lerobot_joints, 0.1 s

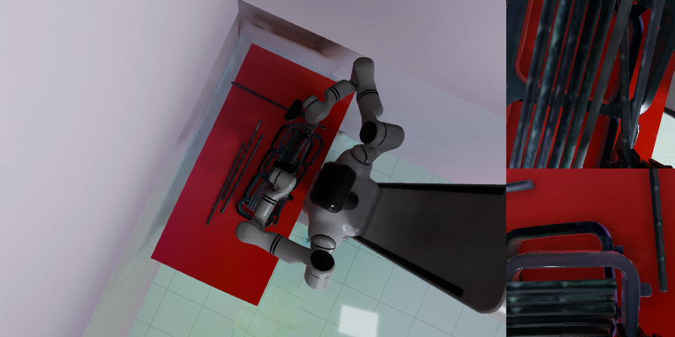R joints 26 75 -119 -120 -106 -100 248, 151 -244 66, -20 4 -98, -16 -99 0, 14. L joints -72 -106 134 96 98 106 -195, 141 86 84, -24 20 -95, -97 -15 22, 11. Camera 302 68 1326, 2 -4 -100, -91 -42 0
{"right_j1.pos": 25.9, "right_j2.pos": 75.3, "right_j3.pos": -119.0, "right_j4.pos": -119.9, "right_j5.pos": -105.8, "right_j6.pos": -99.8, "right_j7.pos": 248.0, "right_grip.pos": 22, "left_j1.pos": -71.9, "left_j2.pos": -106.4, "left_j3.pos": 134.0, "left_j4.pos": 96.3, "left_j5.pos": 98.4, "left_j6.pos": 105.6, "left_j7.pos": -194.9, "left_grip.pos": 17}

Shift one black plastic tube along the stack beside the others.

{"right_j1.pos": 26.0, "right_j2.pos": 75.1, "right_j3.pos": -118.7, "right_j4.pos": -120.2, "right_j5.pos": -105.5, "right_j6.pos": -99.9, "right_j7.pos": 248.2, "right_grip.pos": 0, "left_j1.pos": -69.3, "left_j2.pos": -103.4, "left_j3.pos": 133.9, "left_j4.pos": 100.3, "left_j5.pos": 97.5, "left_j6.pos": 106.3, "left_j7.pos": -195.6, "left_grip.pos": 0}
